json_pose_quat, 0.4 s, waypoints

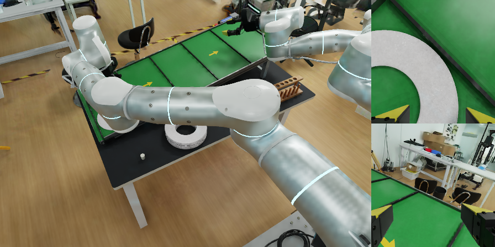R 938 -252 265, 75 57 -34, 65 -74 17, 85. L 972 413 93, 0 -12 -99, -70 -71 9, 59. Camera -86 567 958, 57 -31 -76, -49 -87 -1
{"right": {"position": [0.938, -0.252, 0.265], "rotation": [0.133, -0.748, -0.333, -0.558], "gripper": 0.085}, "left": {"position": [0.972, 0.413, 0.093], "rotation": [0.057, 0.924, -0.378, 0.023], "gripper": 0.059}}

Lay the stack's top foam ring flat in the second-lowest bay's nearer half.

{"left": {"position": [0.838, 0.347, 0.125], "rotation": [0.024, 0.925, -0.379, 0.014]}}
